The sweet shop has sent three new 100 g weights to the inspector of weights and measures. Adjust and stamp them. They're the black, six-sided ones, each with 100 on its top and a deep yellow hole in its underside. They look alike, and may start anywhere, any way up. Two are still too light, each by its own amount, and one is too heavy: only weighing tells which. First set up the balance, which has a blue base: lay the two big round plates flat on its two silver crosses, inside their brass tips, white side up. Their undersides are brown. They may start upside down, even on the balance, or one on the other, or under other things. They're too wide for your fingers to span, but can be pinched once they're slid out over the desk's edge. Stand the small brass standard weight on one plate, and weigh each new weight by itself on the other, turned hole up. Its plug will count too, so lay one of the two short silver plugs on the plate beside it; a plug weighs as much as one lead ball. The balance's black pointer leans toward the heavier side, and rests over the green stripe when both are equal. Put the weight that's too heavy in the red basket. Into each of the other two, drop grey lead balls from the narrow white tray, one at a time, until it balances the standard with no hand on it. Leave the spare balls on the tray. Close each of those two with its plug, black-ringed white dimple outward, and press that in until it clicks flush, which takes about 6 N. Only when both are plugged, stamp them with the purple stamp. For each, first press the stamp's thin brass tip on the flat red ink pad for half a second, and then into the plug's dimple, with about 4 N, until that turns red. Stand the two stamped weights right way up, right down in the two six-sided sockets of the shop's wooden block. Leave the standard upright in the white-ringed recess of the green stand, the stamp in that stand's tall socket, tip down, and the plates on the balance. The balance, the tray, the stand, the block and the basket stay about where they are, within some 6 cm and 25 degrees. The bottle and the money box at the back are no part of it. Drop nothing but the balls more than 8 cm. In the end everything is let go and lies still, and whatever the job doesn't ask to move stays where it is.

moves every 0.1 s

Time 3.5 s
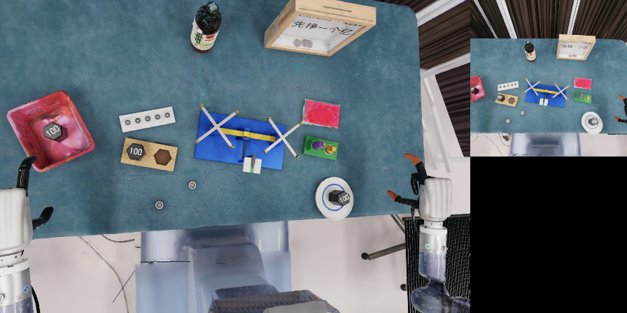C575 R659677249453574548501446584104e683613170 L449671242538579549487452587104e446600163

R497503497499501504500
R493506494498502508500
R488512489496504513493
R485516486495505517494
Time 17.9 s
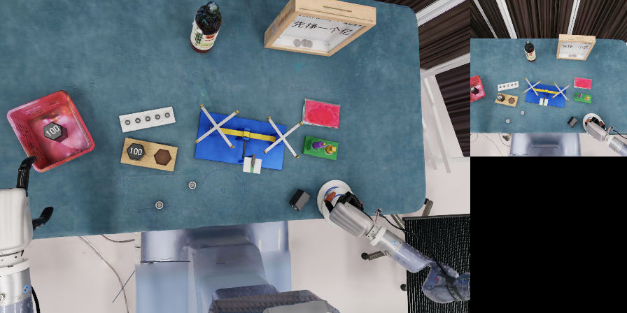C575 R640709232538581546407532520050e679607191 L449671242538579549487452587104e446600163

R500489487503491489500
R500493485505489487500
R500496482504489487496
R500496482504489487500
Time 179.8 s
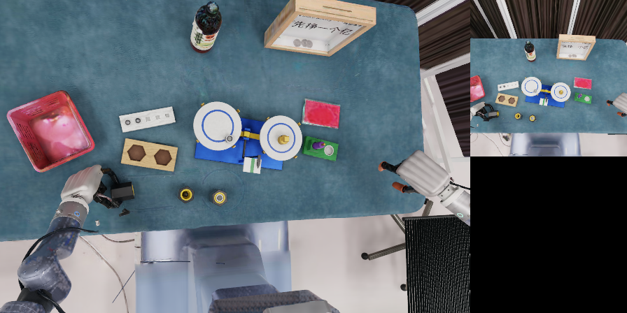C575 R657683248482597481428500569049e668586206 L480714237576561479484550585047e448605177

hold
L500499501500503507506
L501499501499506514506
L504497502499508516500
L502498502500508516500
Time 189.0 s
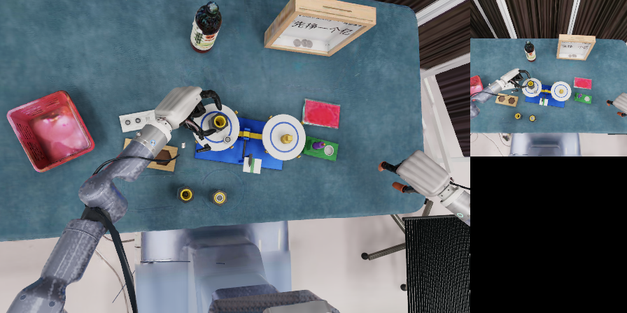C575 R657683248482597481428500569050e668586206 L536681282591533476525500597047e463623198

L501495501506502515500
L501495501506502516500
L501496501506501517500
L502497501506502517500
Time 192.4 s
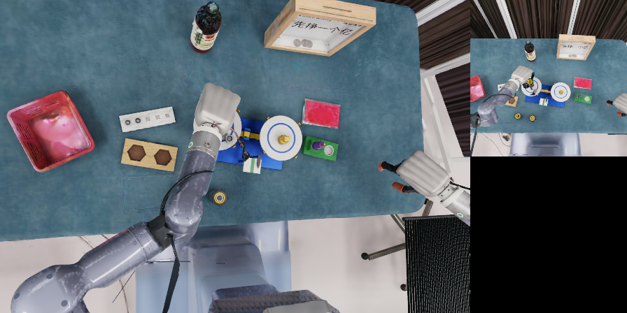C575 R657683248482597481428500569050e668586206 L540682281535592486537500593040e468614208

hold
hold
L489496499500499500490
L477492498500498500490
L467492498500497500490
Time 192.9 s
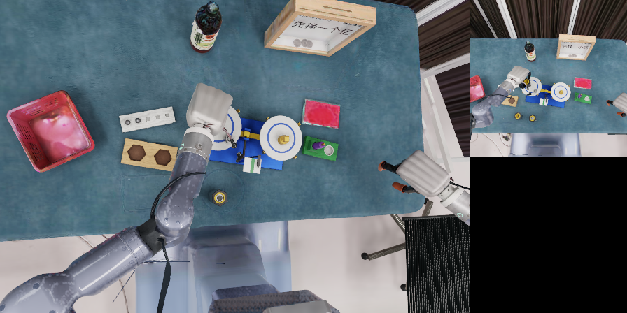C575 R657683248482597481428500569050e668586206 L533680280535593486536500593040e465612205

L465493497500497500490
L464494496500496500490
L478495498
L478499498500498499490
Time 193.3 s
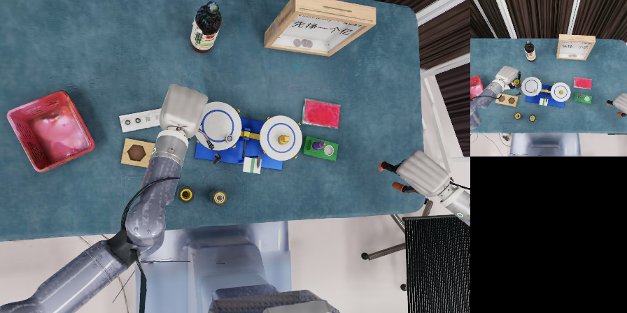C575 R657683248482597481428500569050e668586206 L521678279536593488532501595040e458608198

L472501497500498499490
L462503497500496500490
L476501499
L476501499501497500490
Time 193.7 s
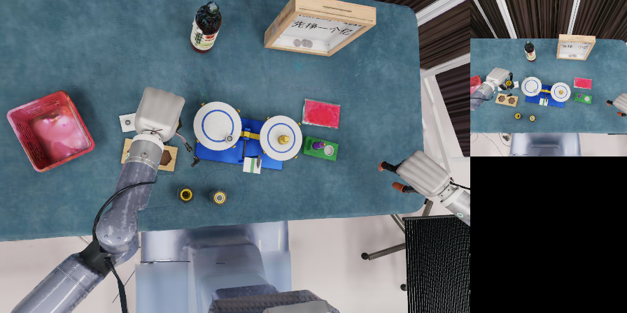C575 R657683248482597481428500569050e668586206 L510679277537592489528501596040e454607191

L470502498501497500490
L462504497500496500490e490492482
L475502499e494492490
L475503498501499502490
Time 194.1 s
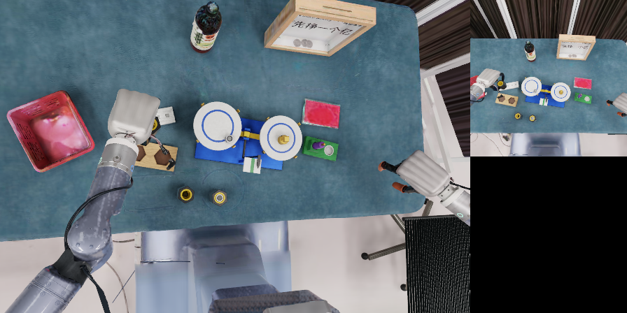C575 R657683248482597481428500569050e668586206 L498681276537592491524500597040e451605185

L470503496500498500490
L461504497500496500490
L475502498
L477502498500498500490
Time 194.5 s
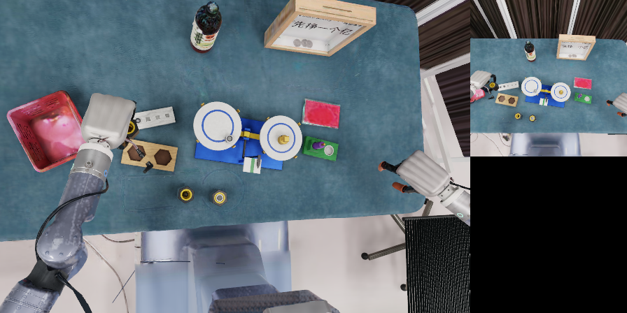C575 R657683248482597481428500569050e668586206 L487682274538592492521500598040e449605179

L470502498501497500490
L461504497501496501490
L476503497
L477504498500498500490
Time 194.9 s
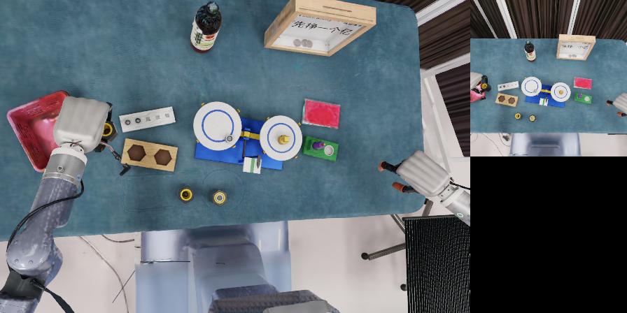C575 R657683248482597481428500569050e668586206 L475684273537593494517500599040e448606174

L471505498500497500490
L462506497500496500490
L477503498
L479508498500498500490
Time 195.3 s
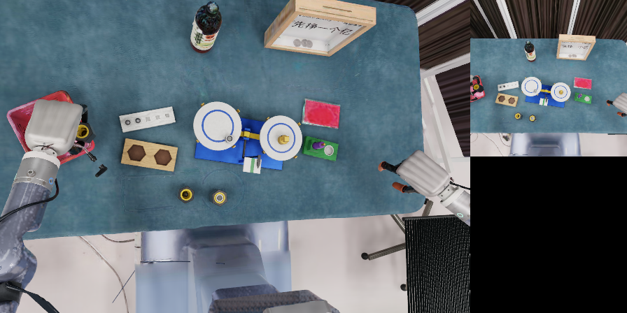C575 R657683248482597481428500569050e668586206 L463686271537593495513500599040e448608171

L475513499500497500490
L466516498500496500490
L480509499
L486515500500498499490
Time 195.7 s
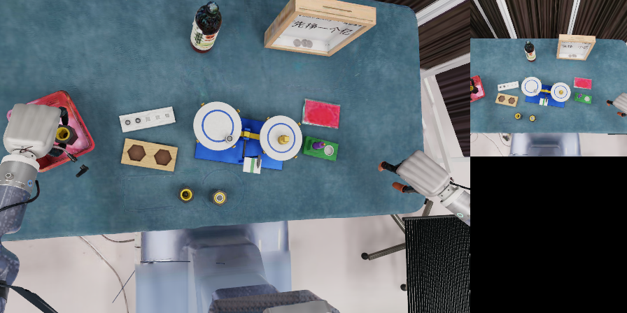C575 R657683248482597481428500569050e668586206 L453692270537593497509500600040e449613171

L485524502501498499490
L481529501500497500490
L488527501
L494523502501499499490e512526505
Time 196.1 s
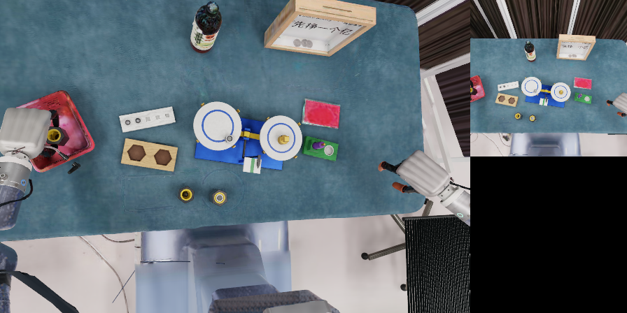C575 R657683248482597481428500569050e668586206 L446703270537593498506500600040e452622173

L498517502e510521503
L500512501
L501510501
L501506501500500500514
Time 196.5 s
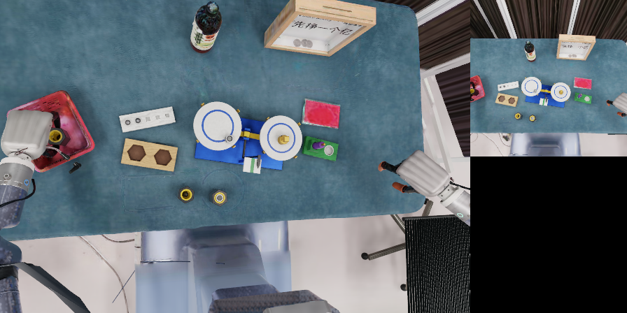C575 R657683248482597481428500569050e668586206 L445708271538593498505499600040e455628174

L501501501500500500505
hold
hold
hold
hold
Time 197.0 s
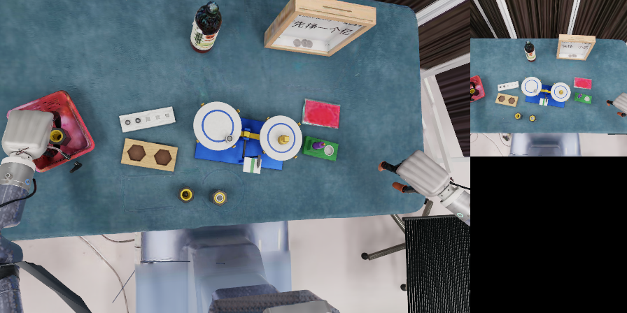C575 R657683248482597481428500569050e668586206 L446708271538593498505499600040e455628175

L500499500500500500513
L499498500500500500513
L497487499500500500508
L496477499
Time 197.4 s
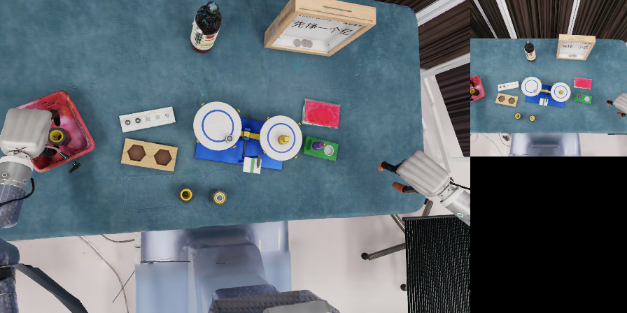C575 R657683248482597481428500569050e668586206 L445704271538592499506499600047e454626174

L496485499
L498497498
L500502498
hold
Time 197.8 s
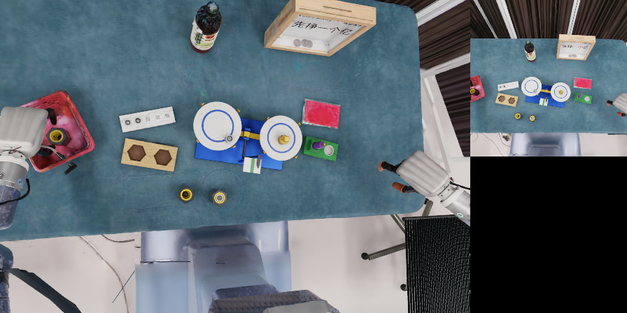C575 R657683248482597481428500569050e668586206 L445702271537593499506499600047e452623173

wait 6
L511495500500502501500
L522490500500505501500
L530487500501507502500
L531488499501508503500
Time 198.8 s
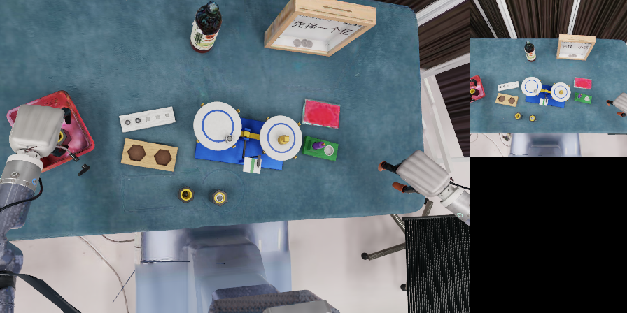C575 R657683248482597481428500569050e668586206 L454698271536593497513499599047e451620171

L533489499501508503500
L519493500501505502500
L519495500501505502496
L527493499501506503500
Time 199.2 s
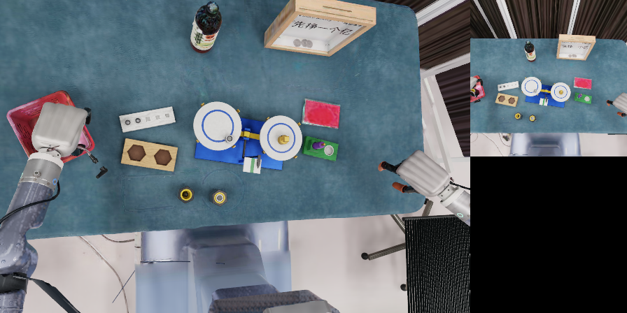C575 R657683248482597481428500569050e668586206 L465695271533594495521498598047e450618171

L536492499501509502500
L522495500501506502500
L522495501501505502500
L529493501501507503500
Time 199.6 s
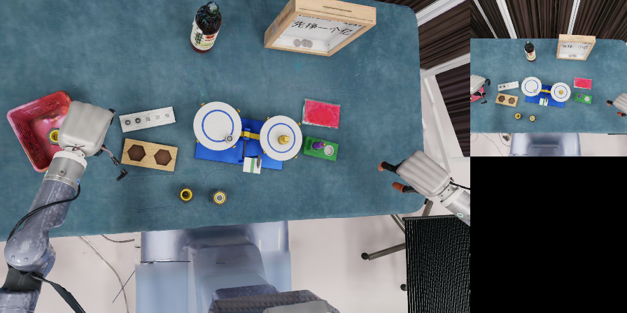C575 R657683248482597481428500569050e668586206 L476692272530595493530498595047e450616172

L537491502502509503500
L523495502501505502500
L522495501501505502495
L528493501501507502495
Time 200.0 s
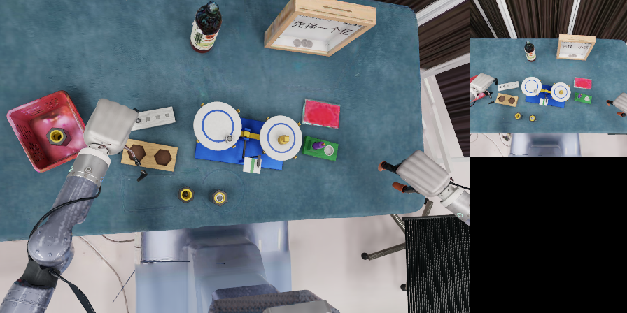C575 R657683248482597481428500569050e668586206 L488690272527596491539497592045e450614176

L538491501502509502500
L523494501501506502500
L523495501501506502500
L529495501501507503500
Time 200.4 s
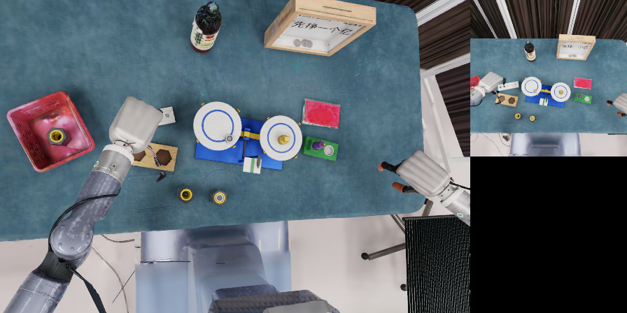C575 R657683248482597481428500569050e668586206 L499688273523597490548497588044e451612181

L539493500502509502500
L524495501501505501500
L523495501501505502493
L530494501501507503493
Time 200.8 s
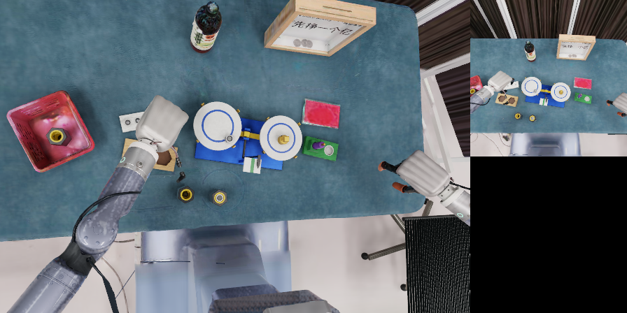C575 R657683248482597481428500569050e668586206 L511685274520597489556498583038e453610188

L538492501502509502500
L524495501501506501500
L524497500501506501500e509492517
L531498499501507502500
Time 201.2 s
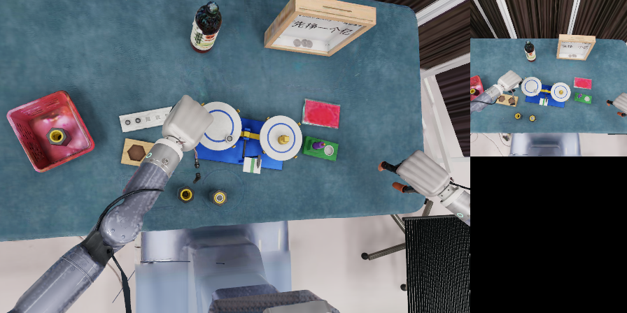C575 R657683248482597481428500569050e668586206 L523684274518598488563498578037e456607195

L535496501503510505500
L524497500502506502500
L522502498502506502500
L525506497501506502500
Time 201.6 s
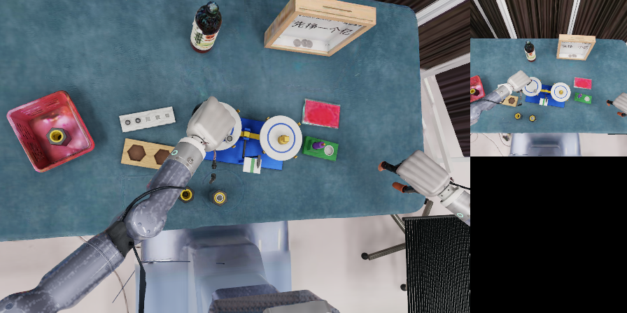C575 R657683248482597481428500569050e668586206 L534684274513599489570499571037e461606203

L527506496501506502500
L520505498501505502500
L514503498500504501500
L511504498500503501500
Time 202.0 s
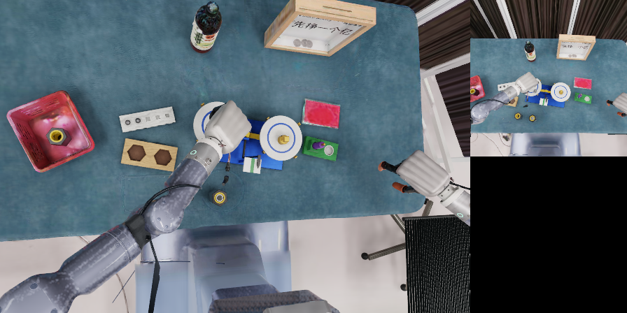C575 R657683248482597481428500569050e668586206 L542686273510599489575500566037e466607207

L510505498
L509504498501502500500
L506503499
L506503499501502501500
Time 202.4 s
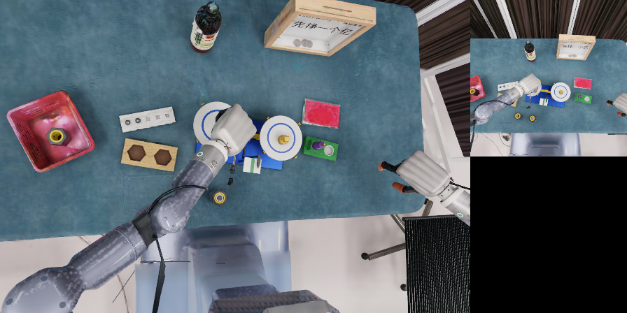C575 R657683248482597481428500569050e668586206 L545688272509599489577500564037e467609208

L507502499
L507502499501502501500
L505502499
L502501500
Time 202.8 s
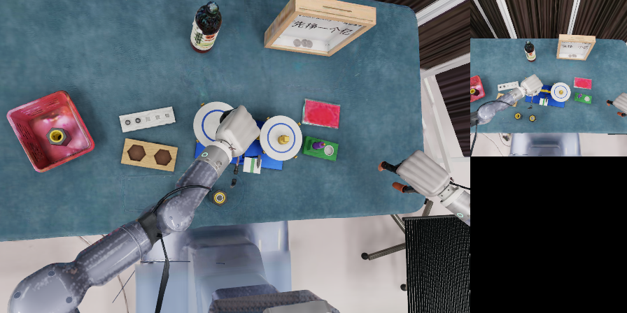C575 R657683248482597481428500569050e668586206 L547689272508599489578500563037e469609209

hold
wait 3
L500503500
L501506500
L501507500
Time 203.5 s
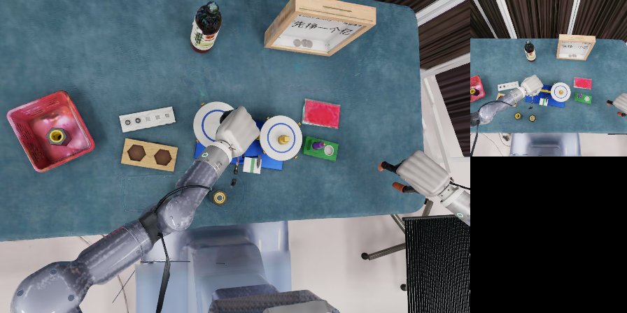C575 R657683248482597481428500569050e668586206 L547690272508599490578500563036e469611209

L500507500
L500505500
L500503500500500499485
L500502500500500499485
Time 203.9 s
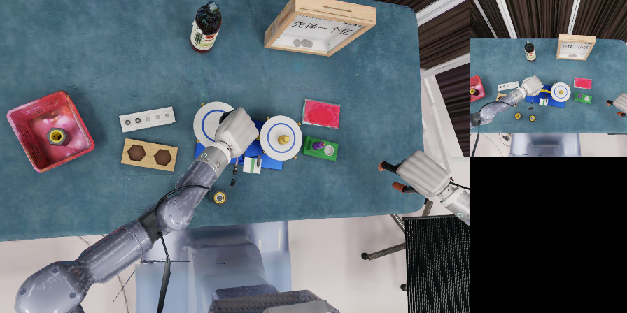C575 R657683248482597481428500569050e668586206 L547692272508599490578500562023e469613209

L500501500500500500477
L501499500500500500482
L500499500500500500486
L499500500500500500486
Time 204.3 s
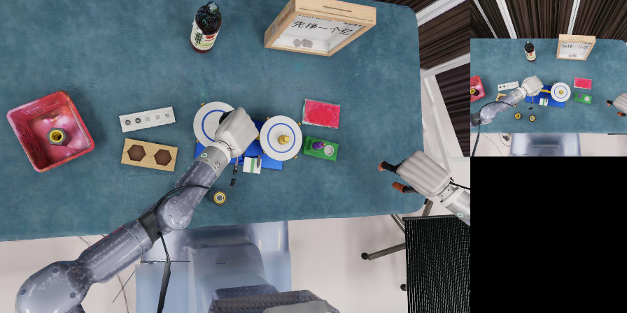C575 R657683248482597481428500569050e668586206 L547693272508599490578500562019e469613208

L500500500500500500486
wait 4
L500493500
L500486500
L495484493
L489486486
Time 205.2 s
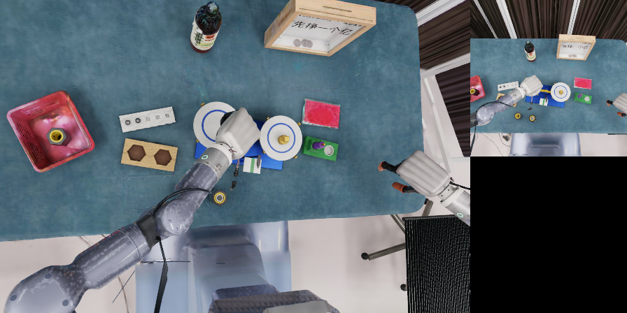C575 R657683248482597481428500569050e668586206 L546687270508599490579500562019e467609208

L483497479
L479506475
L481508477
L481508478
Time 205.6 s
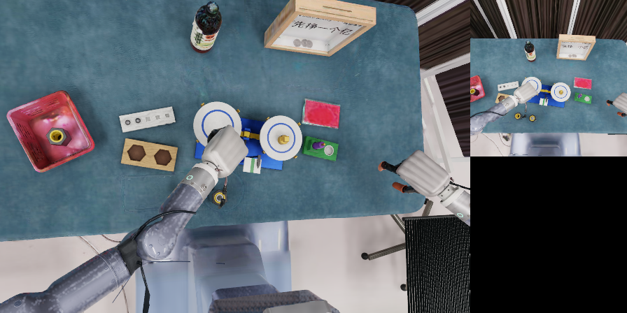C575 R657683248482597481428500569050e668586206 L539689260508599490578500562019e459610199

L480509475
L481511474
L482511474
L481511474
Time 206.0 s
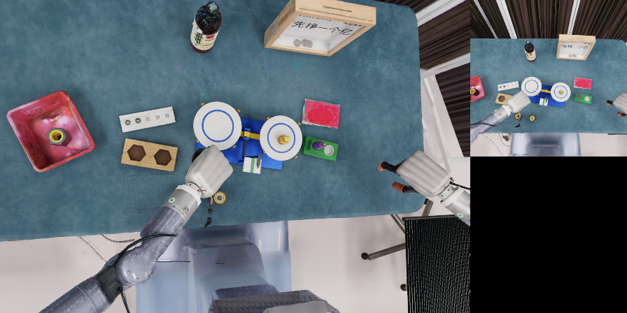C575 R657683248482597481428500569050e668586206 L531694249507599490578501562019e453615186

L482510475
L490506486
L493505489
L492506489
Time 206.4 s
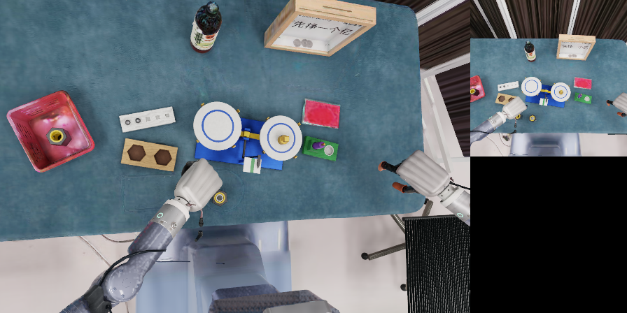C575 R657683248482597481428500569050e668586206 L527697242508599490578500562019e451619174

L491508487
L492506491
L493505493
L495504495
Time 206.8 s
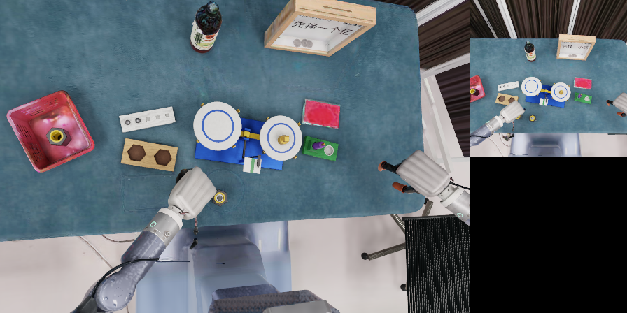C575 R657683248482597481428500569050e668586206 L524699238508599490578500562019e451622167

L497502497
L497503498
L497505498
L497506497
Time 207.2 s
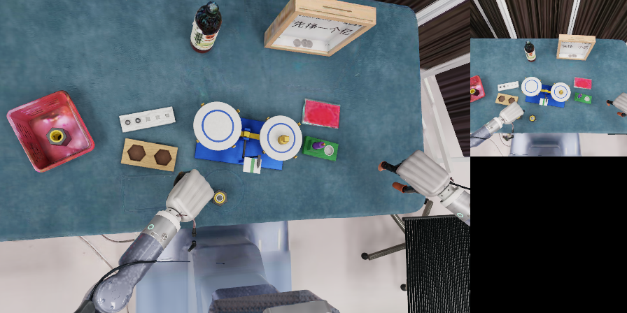C575 R657683248482597481428500569050e668586206 L523701236508599490578500562019e451623164

L497506497
L498504499
hold
hold
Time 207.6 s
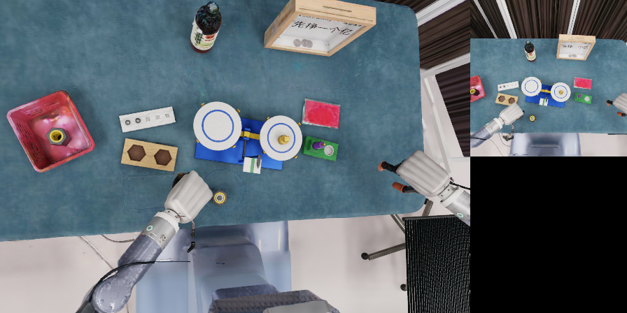C575 R657683248482597481428500569050e668586206 L522702236508599490578500562019e452625162

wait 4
L499503499
L499506498
L499504499
L500503500
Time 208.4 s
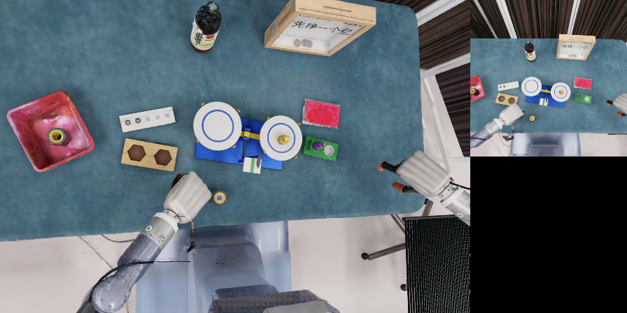C575 R657683248482597481428500569050e668586206 L522704236508599490578500562019e453626160

L500504500
L500505500
L500505500
L500503500
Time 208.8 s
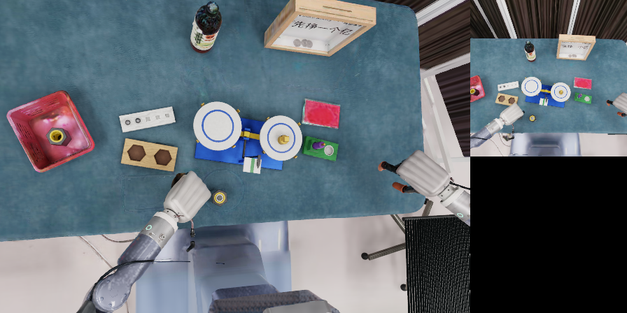C575 R657683248482597481428500569050e668586206 L522705236508599490578500562019e454628160

hold
hold
hold
L500500500500500500514
L500500500500500500505
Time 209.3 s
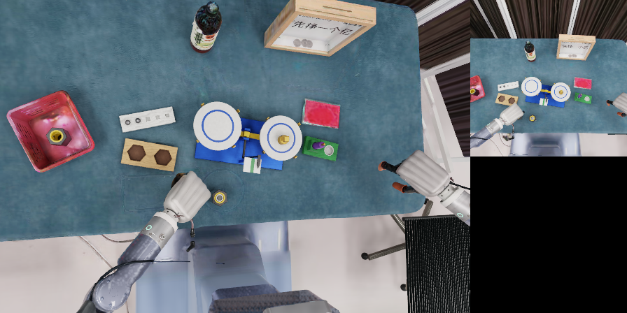C575 R657683248482597481428500569050e668586206 L522706236508599490578500562019e454628160

hold
hold
hold
hold
L500500500500500500511
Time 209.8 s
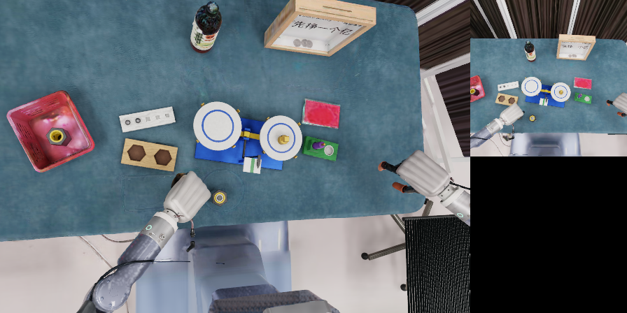C575 R657683248482597481428500569051e668586206 L522706236508599490578500562020e454628160

L500500500500500500511
L500500500500500500506
hold
hold
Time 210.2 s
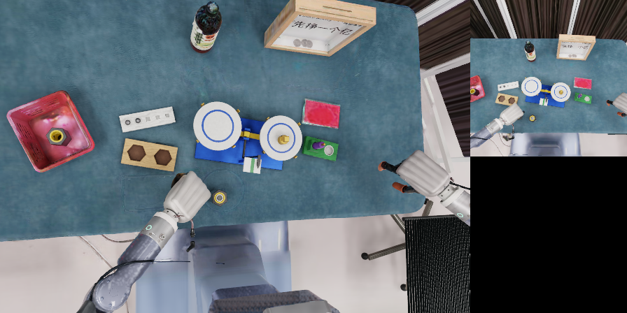C575 R657683248482597481428500569051e668586206 L522706236508599490578500562023e454628160

hold
L500496500
L500493500
L501494500499500499488
L502498499499500499488
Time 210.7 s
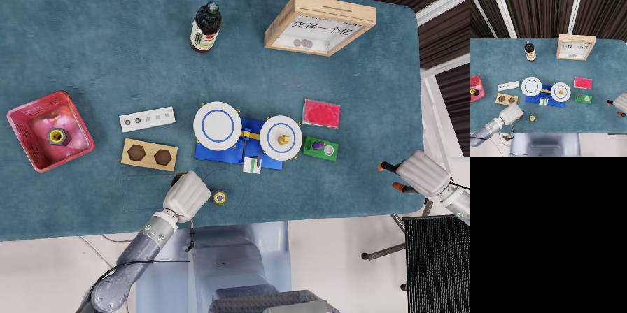C575 R657683248482597481428500569051e668586206 L522704236508599489578500563020e453627160

L502500500499500500487
L502501500499500500492
L502503499500500500495
L501506499
